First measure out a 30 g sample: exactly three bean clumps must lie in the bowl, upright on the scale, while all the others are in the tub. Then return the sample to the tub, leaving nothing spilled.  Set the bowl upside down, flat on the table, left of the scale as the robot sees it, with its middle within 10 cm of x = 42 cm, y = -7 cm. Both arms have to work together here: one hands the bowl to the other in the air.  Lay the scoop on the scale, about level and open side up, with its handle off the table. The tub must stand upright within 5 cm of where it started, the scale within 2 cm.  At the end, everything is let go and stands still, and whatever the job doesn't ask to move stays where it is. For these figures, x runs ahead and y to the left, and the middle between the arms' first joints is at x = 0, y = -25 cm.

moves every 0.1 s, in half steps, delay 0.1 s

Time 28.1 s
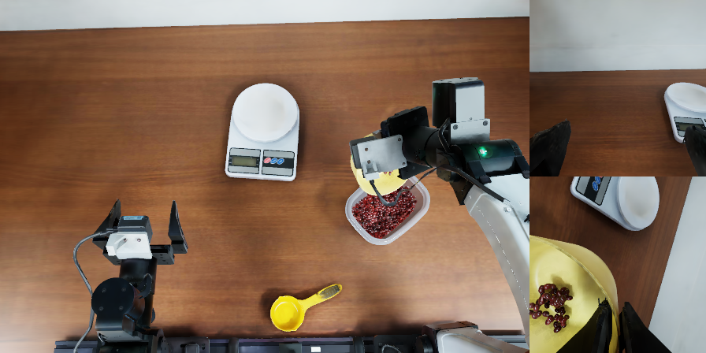C570 R545676333460574553470434569004 L445681304496513599600499505095

R513514430561472534496
R507522429552478538496
R503530429542480540496
R500534435534480538496
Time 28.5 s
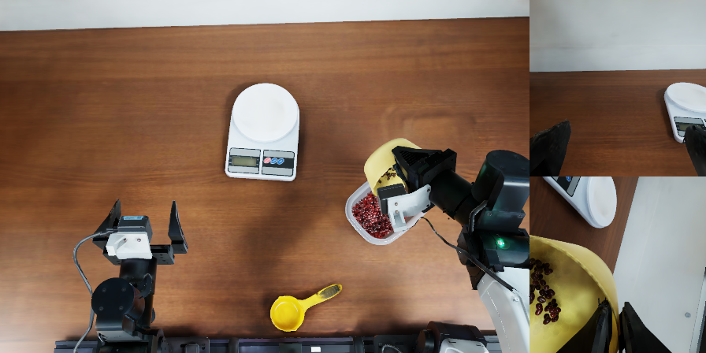C570 R551674325447538576475407529004 L445681304496513599600499505095

R501536437523482539496
R496542451505484534496
R492548462491484531496
R493540474484488526496
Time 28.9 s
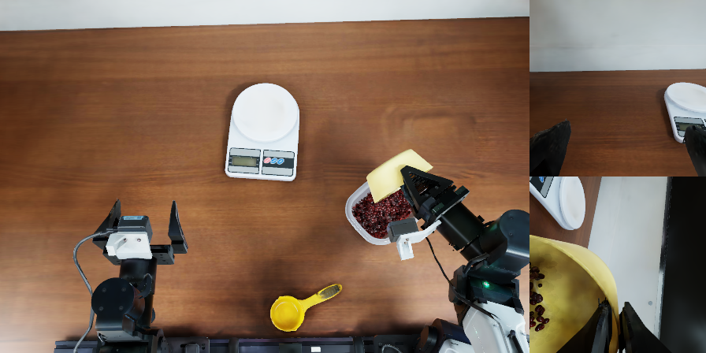C570 R554674317440509579487401502004 L445681304496513599600499505095

R497536480484492521496
R499528484488494519496
R502524488490496515496
R497522489486494518496 L520478508502512501500
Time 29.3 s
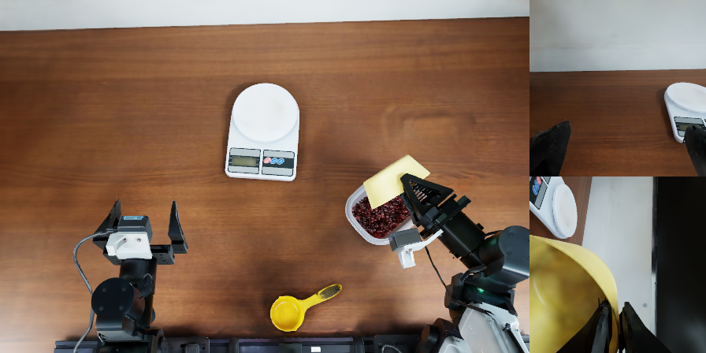C570 R554675315436503577494400498004 L445681304496513599600499505095

R490518493486492518496 L541458517505524503500
R475490523480488521496 L575440539506544505500
R460468551475486527496 L607422555512562508500
R433462582470478536496 L634436572510576512500
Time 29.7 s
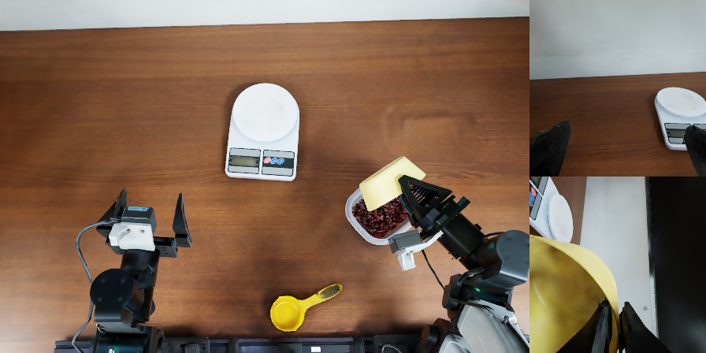C570 R551673314432500574500400500004 L451676309506510599600500494095

R419478604465476542496 L650456575508584515500
R400512615447472551496 L660488574511590517500
R391532619436468555496 L665506569517592515500
R394530614437468553496 L658540548517590515500
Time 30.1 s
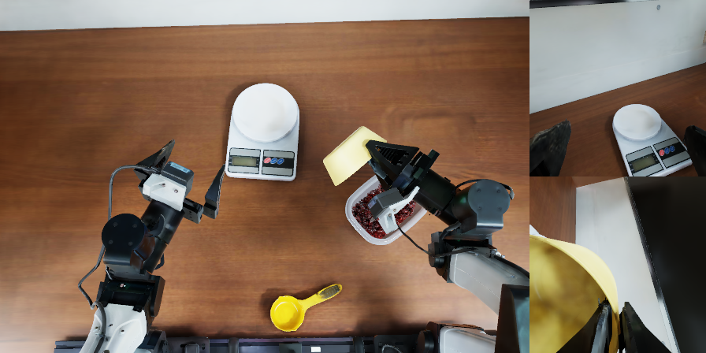C570 R535668329420494559517402513004 L472671324543507590590506457095

R402534607436470550496 L648560527518586514500
R435536586443480540496 L608560504515566510500
R463540571449488530496 L574554488509550509500
R485536546461496518496 L542524484506532505500
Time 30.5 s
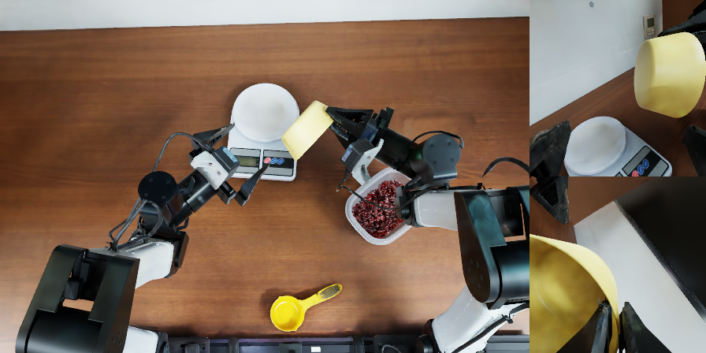C570 R521670343413488547533414539004 L491682331572506569568513428095

R490528528474500511496 L528500490508520502500
R493526519483500507496 L521486495511514501500
R493526519487502504496 L517490498509510500500
R493526519489502503496 L514490498506508501500
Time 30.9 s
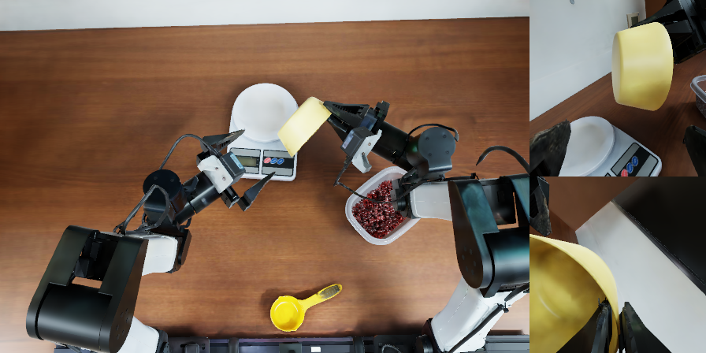C570 R520671346413487547537420547004 L493685330577507563562514423095

R493526519490502502496 L514492498506508501500
R495522513493502501496 L510492498504506500500
R498512508 L505498498
R500506504
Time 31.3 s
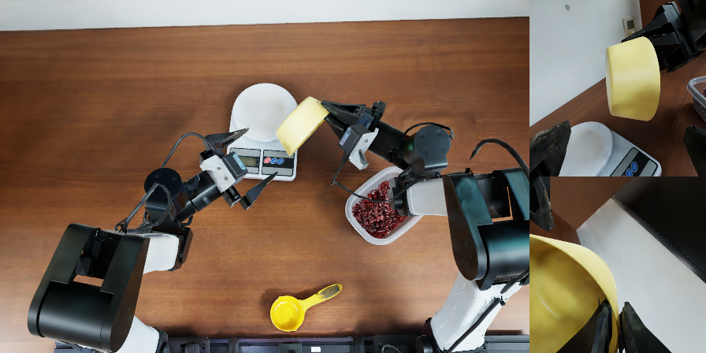C570 R519674348413488548538422550004 L495684329579505561559516421095

R499502502
hold
hold
hold
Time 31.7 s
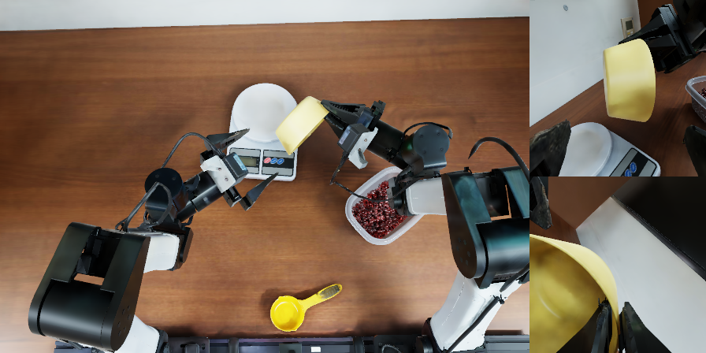C570 R519674348413488549539423550004 L495684329580505560559516421095

hold
L510500512500496500500
L520502522
L538506535499494502500
L547510544497492501500
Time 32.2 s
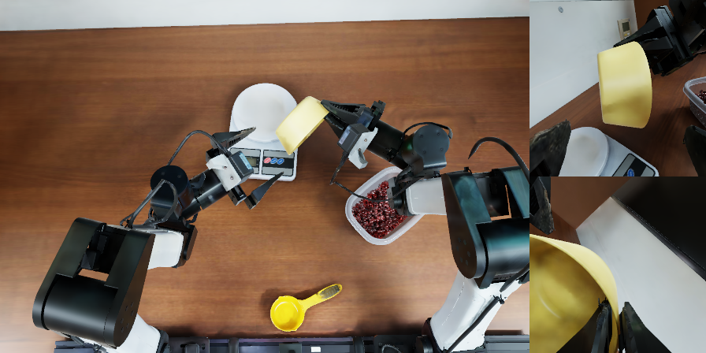C570 R519674348413488549539423550004 L499684330581505558557517420095

L545510539497492501500
L535510532497494501500
L516508522497494501500
L501508516496492500500
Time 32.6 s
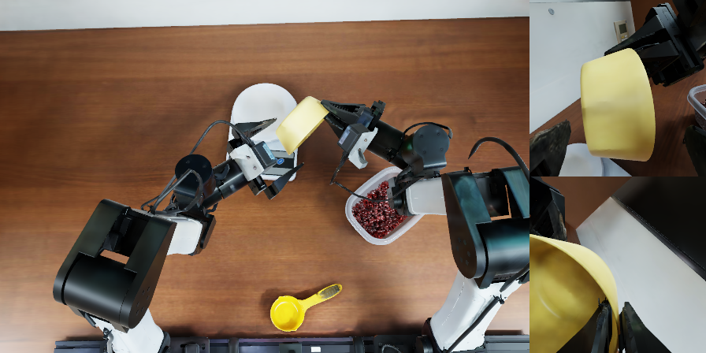C570 R519674348413488549539423550004 L507684335582504557556518419095

L494510511496492500500
L493510510496492500500
L494508508496494500500
L494504508496494500500
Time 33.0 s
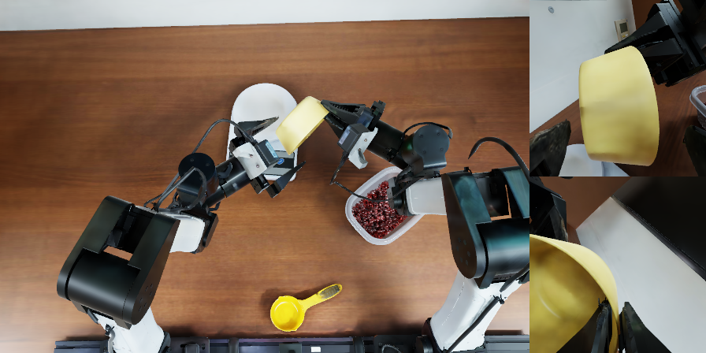C570 R519674348413488549539423550004 L508685335581504558556518419095

L495504506
L495502504
hold
hold
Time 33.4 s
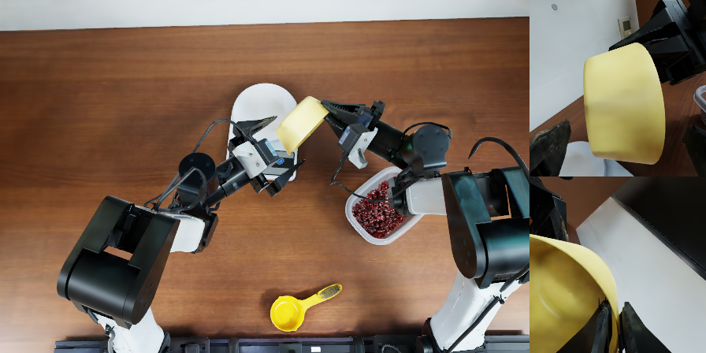C570 R519674348413488549539423550004 L507685336580505560558518420095

hold
L500498500500500500460
L500496500500500500460
L500496500502500501469
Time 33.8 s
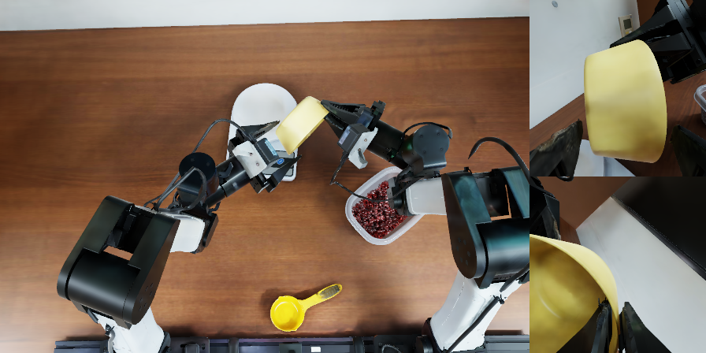C570 R519674348413489549539423550004 L507686336580506560559517421065

L501496498503502499488
L502496496503502499490
L502496496503502499491
L502496496502502501491
L502496496
L502496496
L502496496
L502496496
L502496496
L502496496
L502496496
L502496496
R500500500500500500531 L502496496
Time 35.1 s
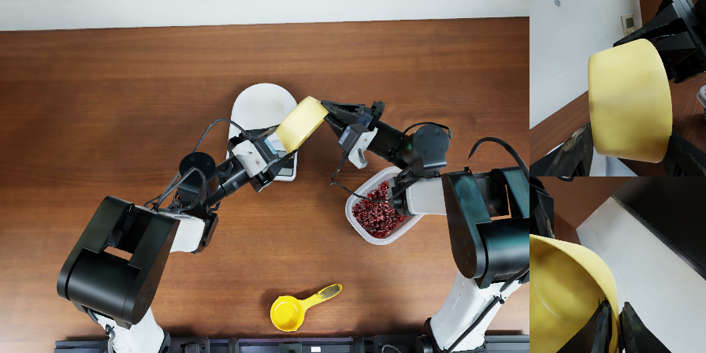C570 R519674348413489549538423551004 L507686337579506561559517421053

R500500500500500500531 L502498496
R527506482497500501519
R555514463494502499500
R573522441488500498512 L498502504
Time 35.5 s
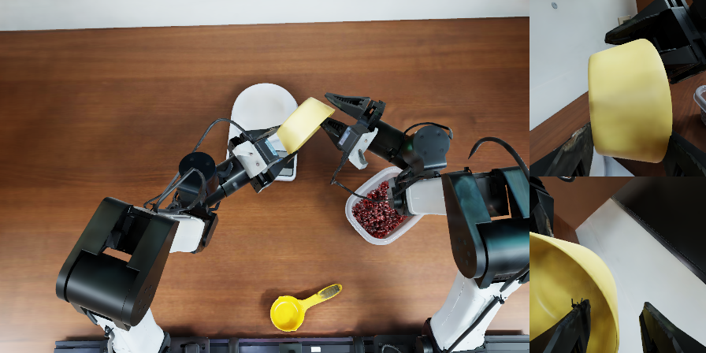C570 R520674347413488548538422549034 L507685336580505560558517420053

R583516430486500497511
R547510414471496492505 L474508498503496508490
R511520400454494485500 L450512492504494518490
R487512394457494478500 L420524490513492540490
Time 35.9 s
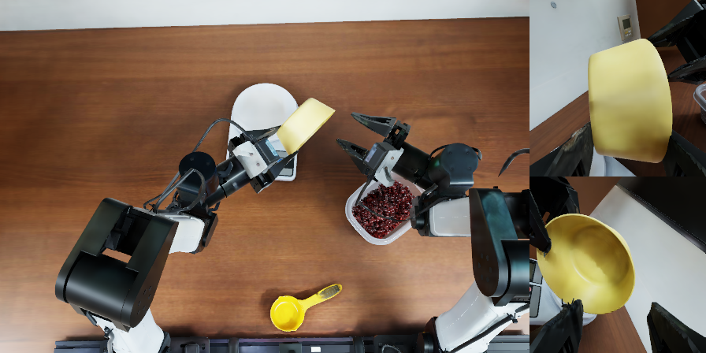C570 R531680338414501551537432563045 L506686336580507560558518420053

R483504401470494475500 L395534495524490558490
R481490416479496471500 L375536503537488576490
R486480432483498468500 L366540507545488591490
R487480430481498463500 L362538510551490598490
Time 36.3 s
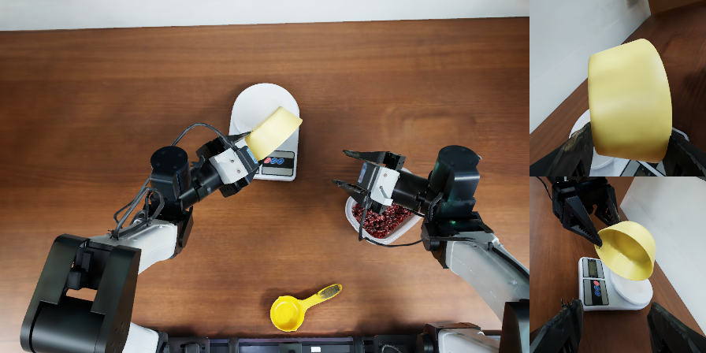C570 R528683320414528543526453584045 L490691335571527565554539425053

R489482429479498458500 L358538512552490604490
R488504406475494440500 L354544512550488607490
R490516393474490424500 L350548510545488609490
R494532393480482404500 L372566508535490597490
